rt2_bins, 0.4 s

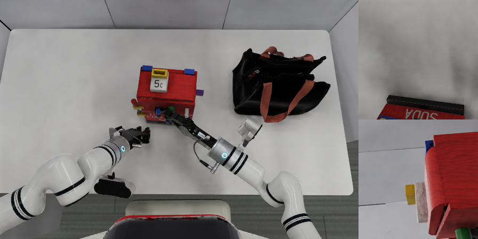R 332 14 205, 59 81 1, -1 1 -100, 24. L 313 99 104, 47 -29 -83, 17 96 -24, 20. Camera 147 -11 866, 25 0 -97, -1 -100 0

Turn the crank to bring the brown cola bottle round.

0 128 128 123 128 128 128 151 128 128 128 128 128 128 171
